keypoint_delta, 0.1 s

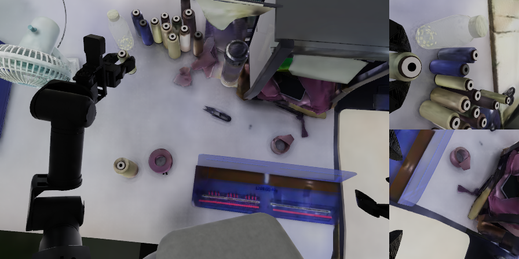R 486 788 47, -19 83 52, 94 0 33, 92. L -231 844 470, 24 62 75, 96 -4 -27, 36. Camera 980, 0 97 25, 100 0 0

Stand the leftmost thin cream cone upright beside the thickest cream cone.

L486517479482488511552488493
